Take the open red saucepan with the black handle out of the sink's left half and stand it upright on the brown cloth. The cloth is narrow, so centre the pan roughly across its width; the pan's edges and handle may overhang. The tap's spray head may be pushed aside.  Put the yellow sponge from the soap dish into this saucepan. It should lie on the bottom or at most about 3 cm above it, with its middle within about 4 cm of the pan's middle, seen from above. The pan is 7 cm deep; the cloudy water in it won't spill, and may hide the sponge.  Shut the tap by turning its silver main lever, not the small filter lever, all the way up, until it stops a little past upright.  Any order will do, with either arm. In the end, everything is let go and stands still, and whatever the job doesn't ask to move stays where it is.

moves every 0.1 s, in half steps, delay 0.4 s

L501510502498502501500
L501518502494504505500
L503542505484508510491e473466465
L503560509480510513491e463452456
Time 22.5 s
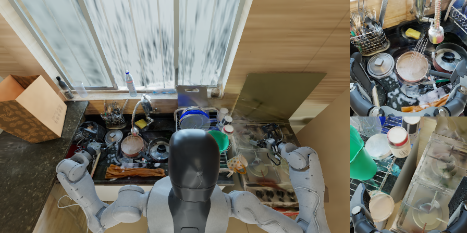C552 R620704373467555577592501539121e637702254 L398703375536530588593501462121e402742273

L507582511472514517484
L507592512470516518489
L507592512469516520484e456438487
L507592512469516520490e452426488
L507598511466516521485
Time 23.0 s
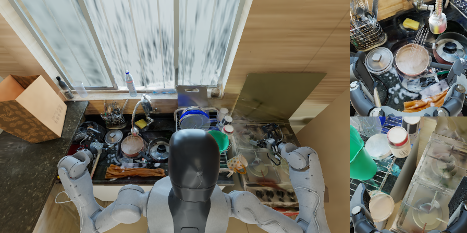C552 R620704373467555577592501539121e637702254 L399712377539542582590504456111e398737269

L507596511466516521490
L507592512467516519484e460426530
L507590512469516520489e459416538
L506594508469518520485
L506592508469518520490
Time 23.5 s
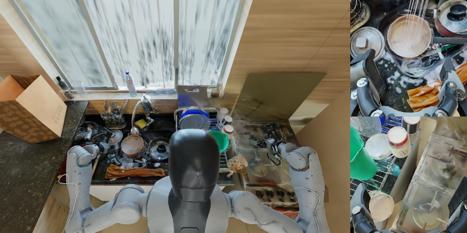C552 R620704373467555577592501539121e637702254 L401738381538571559581505442086e387720270

L504578507474522517488
L503566505479526515492
L500552500486530511492
L492544491491534510500
L499540489494536505489
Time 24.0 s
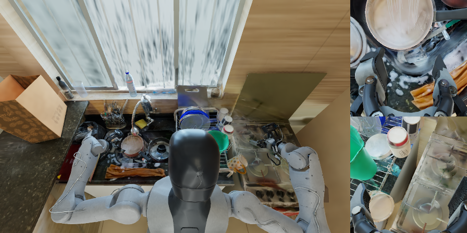C552 R620704373467555577592501539121e637702254 L404759384534588534570501428065e380699283

L504532493498536501490
L507528496498538499494
L507528498498538499500
L507528498500538500500
L507528496500538500500e523492555
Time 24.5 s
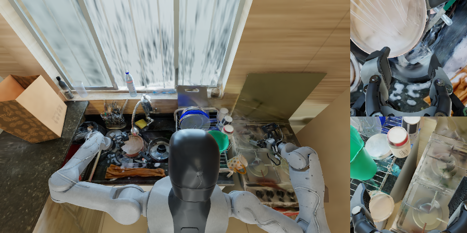C552 R620704373467555577592501539121e637702254 L406768384539590519544500410049e382676300

L507524496498532499500e526488554
L503522497498528501500
L501518496499520502500
L501512498500514500500
L500506500500506500500e516486522
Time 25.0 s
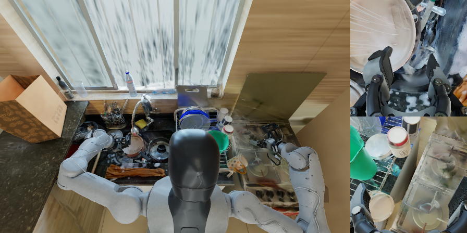C552 R620704373467555577592501539121e637702254 L409774384544590506512500401048e386675312

L500502500e514484517
hold
hold
hold
hold
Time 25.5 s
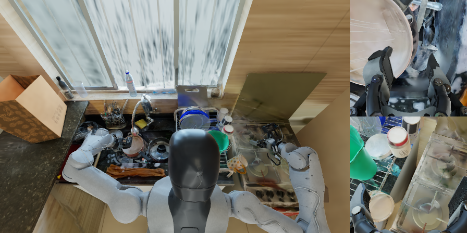C552 R620704373467555577592501539121e637702254 L409777383544590501502500400048e390674318

hold
hold
hold
hold
hold
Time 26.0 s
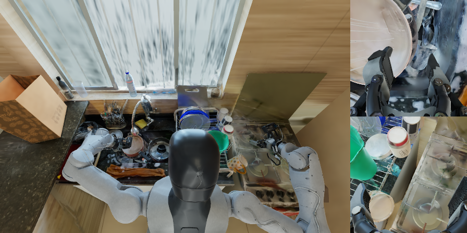C552 R620704373467555577592501539121e637702254 L409776383544590500502500400048e390673319

L506512502
L511524503
L521548500e524506539
L527562502e529512548
L523562492496502501487
L517554493496500501487
L513536498498500499492
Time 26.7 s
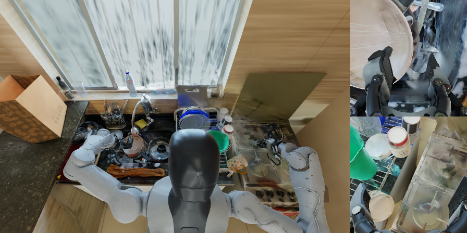C552 R620704373467555577592501539121e637702254 L412781385544590502502502400048e392674321

L509522498
L504510499500500500463e511498512
L502504499500500500463e510496509
L499500498498500501476
L500500500500500500491
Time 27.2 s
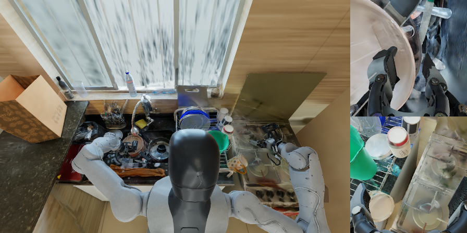C552 R620704373467555577592501539121e637702254 L416792384544590500501500400036e396677328

L500500500500500500491
L501500498500500500491
hold
hold
hold
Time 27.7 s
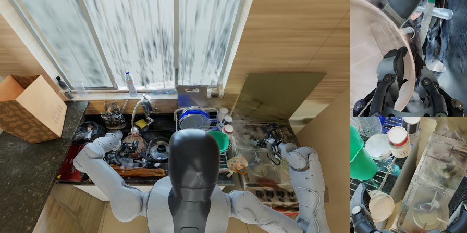C552 R620704373467555577592501539121e637702254 L417792384544590500501500400009e397677329

hold
L498490499
L499480498
L499452496
L502430494
L503406489507500498491e484432447
L502392478511500499491e484422428
L504392459513500500491
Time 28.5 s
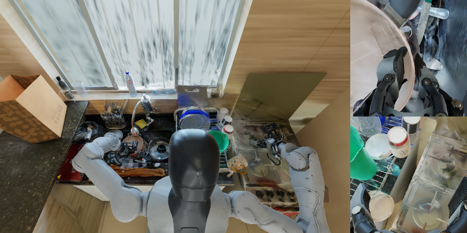C552 R620704373467555577592501539121e637702254 L416788382543590499501498400009e396673325

L509396448513500498491
L520422427509500497491
L525444416509500498491e518426413
L533470397e536420429
L528482385502498501491
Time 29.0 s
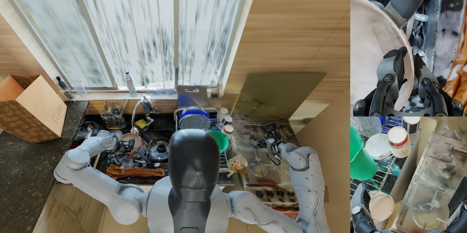C552 R620704373467555577592501539121e637702254 L416765372543590504501503400009e393658309

L526496393500488500491
L521498408500480500491
L513504429500468500491
L505508443500460500491
L500508458500460500491
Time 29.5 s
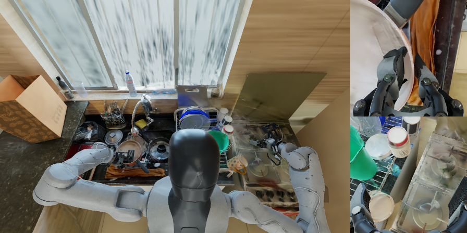C552 R620704373467555577592501539121e637702254 L423758347544590508504507400009e396643289

L500508466500462500491
L498506479500474500491
L498504485500484500491
L497500495501492502491
hold
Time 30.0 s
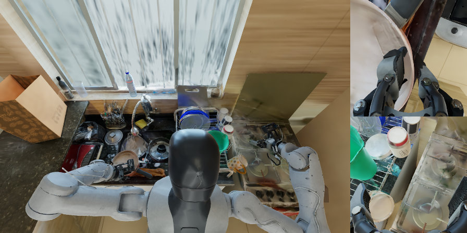C552 R620704373467555577592501539121e637702254 L425760334540590520532507405009e403636280

L499496504
L496498505
L496498505
L499498504
hold
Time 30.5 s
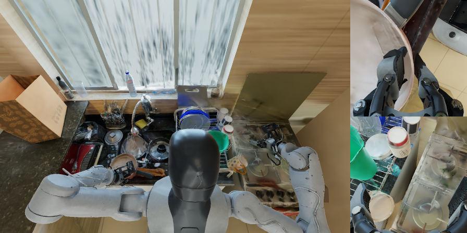C552 R620704373467555577592501539121e637702254 L425761331537590524541507409009e406634278

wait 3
L500510500
L500518500
L501528496
L499532496
L499526496
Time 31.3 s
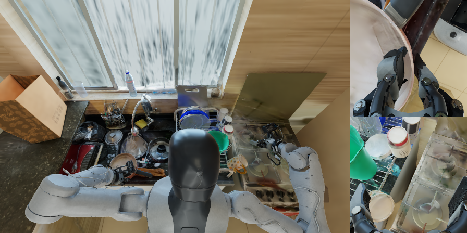C552 R620704373467555577592501539121e637702254 L424761332536590525542508409009e405634279

L499516496
L499508498498500499531
L499506498498500499531
L501504496498500499525
L501504496498500499507
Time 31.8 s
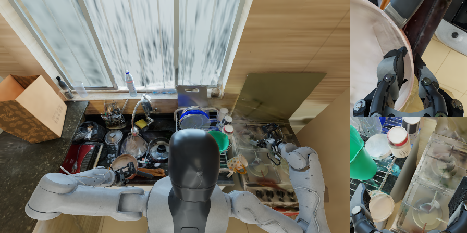C552 R620704373467555577592501539121e637702254 L425767332537590525542508409009e401638281

L499504496
L500504494
L499502496
hold
hold
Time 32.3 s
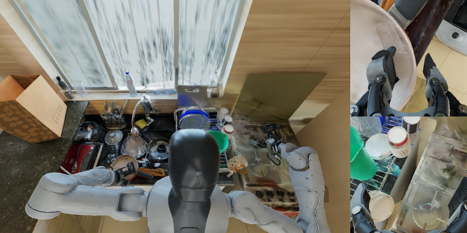C552 R620704373467555577592501539121e637702254 L425767332537590525542508409039e400638281

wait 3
L497492497
L495482496
L487460494
L481444492
L467432505503510503505
L461424518505518506505
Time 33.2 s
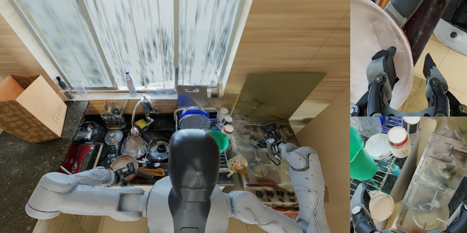C552 R620704373467555577592501539121e637702254 L424766331537590523541507409039e403636280

L450424550505534510512
L448428570506548514510
L448434591508556515517
L450440598507562512512
L458454606511566512516
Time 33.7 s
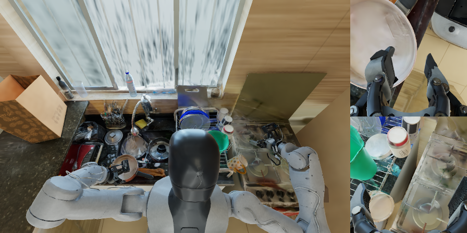C552 R620704373467555577592501539121e637702254 L417750332538591518528507404046e410631277

L467466609516566509510
L487488613520566504512e468536584
L496506618523568501507e474544594
L505520616523570499509
L509526617526570497506
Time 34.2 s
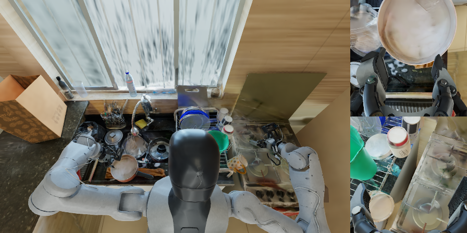C552 R620704373467555577592501539121e637702254 L406737355534594505471515405070e403637287

L511530618526568497515
L509532617526568497512
L512532614525568499508
L514532613526568504500
L525534606526564510500
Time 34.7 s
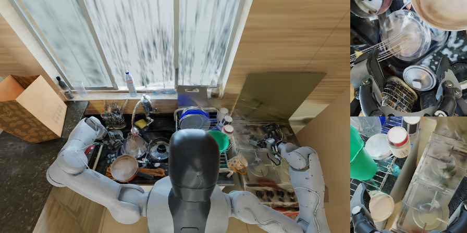C552 R620704373467555577592501539121e637702254 L406740385537593505422534447086e400649311

L533534600527560514500
L548532592530558519500
L556532586533554522500
L564530580532554524500
L562530577532554526500
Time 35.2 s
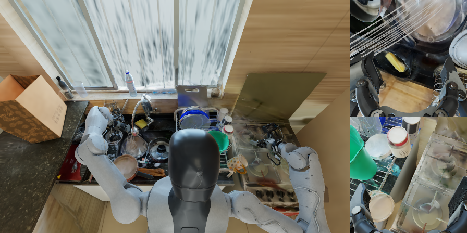C552 R620704373467555577592501539121e637702254 L411747412536593506407535510093e409664334

L555528567529546523500
L546524556523540520500
L531518536515528513500
L522512523510518509500
L509504511505508504500
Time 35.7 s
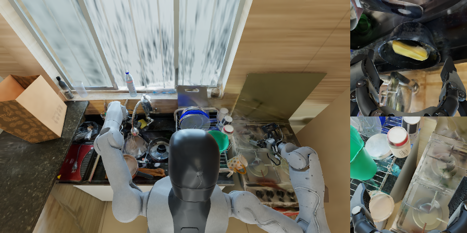C552 R620704373467555577592501539121e637702254 L424755433521595521419505558093e422669345

L508500502e496502499
hold
hold
hold
hold
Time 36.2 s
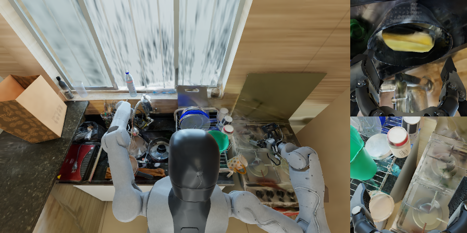C552 R620704373467555577592501539121e637702254 L428757438518595527428494569093e427671348

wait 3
L501510502
L503520505499498502500
L507532511
L511536514
L509538511
L509536511
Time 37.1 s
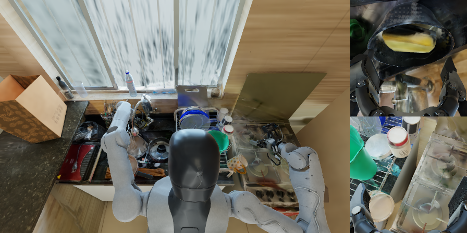C552 R620704373467555577592501539121e637702254 L428759438518595526428494569093e427673348

L511532512
L510530509
L507522506
L505518504
L505512504
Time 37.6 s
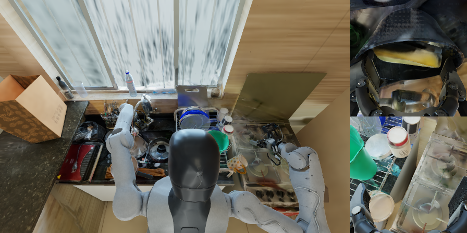C552 R620704373467555577592501539121e637702254 L430768441517595527427494569094e429680351

L506508502
L504504501500500500494
L502500501500500500494
L502500501500500500488
L502500501500500500488
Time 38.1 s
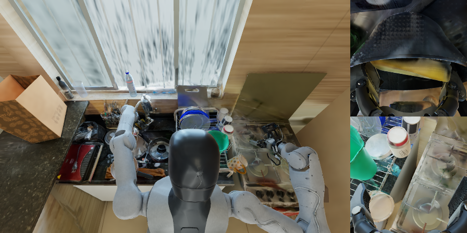C552 R620704373467555577592501539121e637702254 L431772442517595527427494568094e431686352

L502500501500500500488
L502500501500500500488
L501500502500500500488
L499500502500500500488
L500500500500500500494
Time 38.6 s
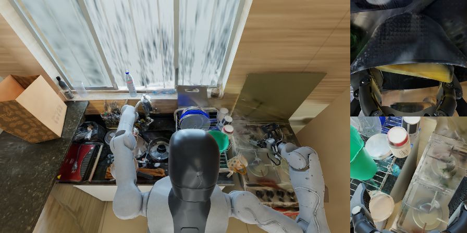C552 R620704373467555577592501539121e637702254 L431772442517595526427494568082e431686352

L500500500500500500494
L500500500500500500494
L500498500500500500504
hold
hold
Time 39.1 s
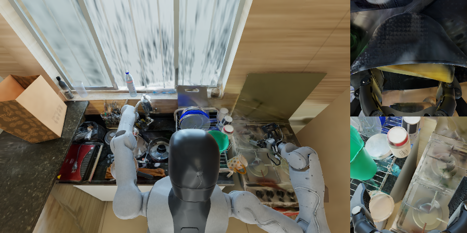C552 R620704373467555577592501539121e637702254 L431772442517595526427494568081e431686352

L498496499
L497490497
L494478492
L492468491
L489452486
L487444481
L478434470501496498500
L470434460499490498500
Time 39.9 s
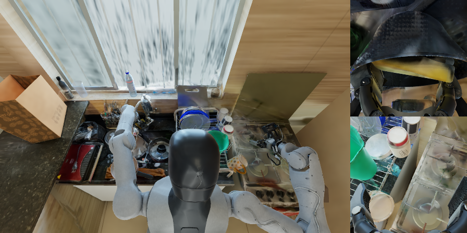C552 R620704373467555577592501539121e637702254 L431770441517595526427495569081e430682351

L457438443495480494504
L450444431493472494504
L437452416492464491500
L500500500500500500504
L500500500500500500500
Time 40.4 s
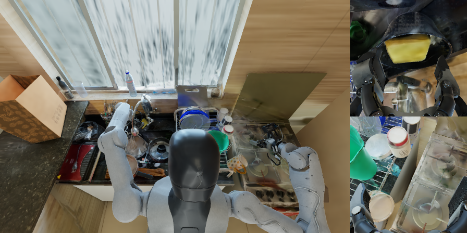C552 R620704373467555577592501539121e637702254 L426756433517595526424496565074e424666345

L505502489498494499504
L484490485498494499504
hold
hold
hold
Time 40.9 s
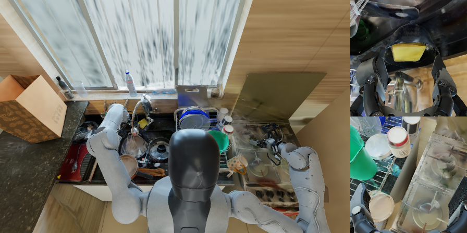C552 R620704373467555577592501539121e637702254 L419751424516596525415500553065e418658338

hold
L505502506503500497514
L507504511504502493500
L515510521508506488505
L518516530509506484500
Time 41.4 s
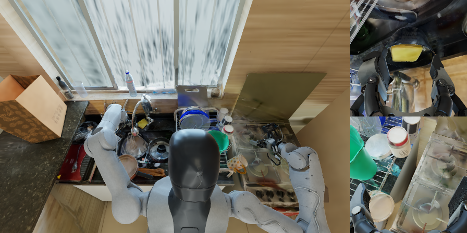C552 R620704373467555577592501539121e637702254 L419750424516596525415500553061e417657337

L525522541513508479509
L529524548516510475511
L523524542513510479518
L519522535511508483512
L515516527508504488507
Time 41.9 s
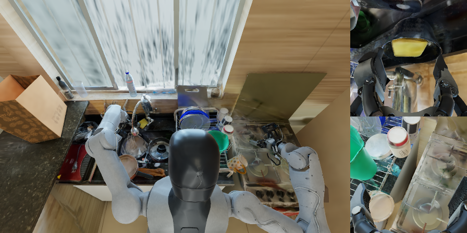C552 R620704373467555577592501539121e637702254 L424752430529591531419507558074e416663340

L510512516505502491500
L505504510e492520500
Le490510497
hold
hold
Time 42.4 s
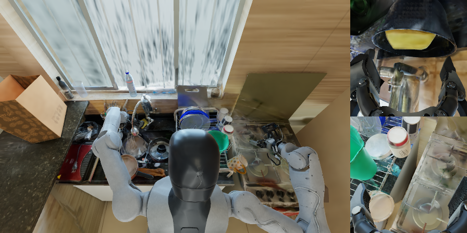C552 R620704373467555577592501539121e637702254 L429757438544582536424513564091e416674344

L494502498
hold
hold
hold
hold
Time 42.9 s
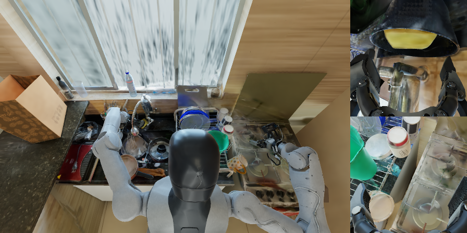C552 R620704373467555577592501539121e637702254 L429757439544582536424513564091e415676344

L505508504
L508516509502502501500
L515530513
L519540514502504501500
L519542512
L516540509
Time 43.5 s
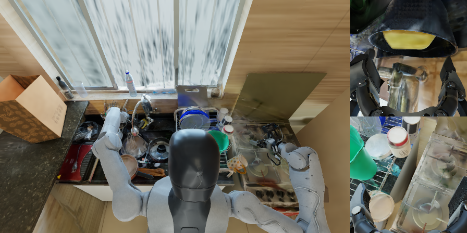C552 R620704373467555577592501539121e637702254 L429758439544582537424512564091e416678345

L516532509
L517530507
L513524504
L510520501
L508514502
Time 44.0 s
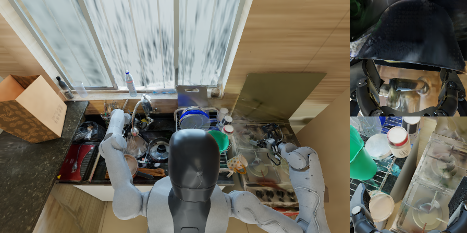C552 R620704373467555577592501539121e637702254 L433767443545581537425511565091e420685347

L506512500
L505510497499500502494
L503508497498500501494
L501508496498500501488
L499506498499500502488
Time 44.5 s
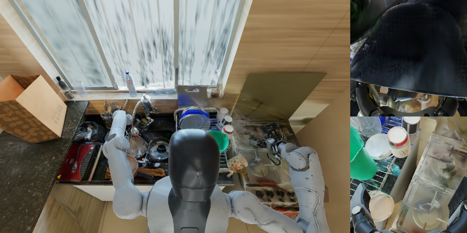C552 R620704373467555577592501539121e637702254 L435770444545581538425511565092e422689349

L499508496499500502488
L497508495498500501488
L497508495498500501488
L497508495498500501488
L497508495498500501494
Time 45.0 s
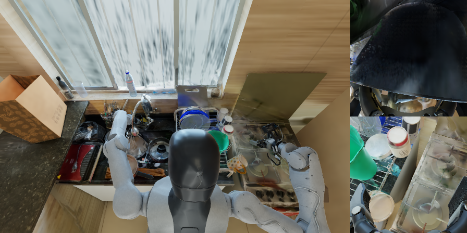C552 R620704373467555577592501539121e637702254 L436770444545581538425511565081e422689349

L497508495498500501494
L499508496498500501494
L499508496498500501504
L499508496
L499508496
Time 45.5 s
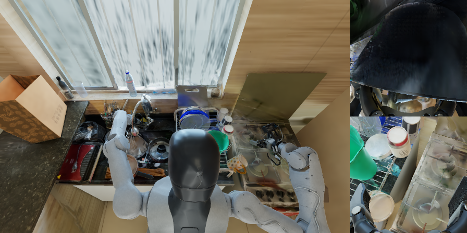C552 R620704373467555577592501539121e637702254 L435770444545581538425511565081e422689349

L499508496
L499508496
L499508496
L499508496
L498500493
L496494493
L495482490
L492470491
L493468496
L494474498
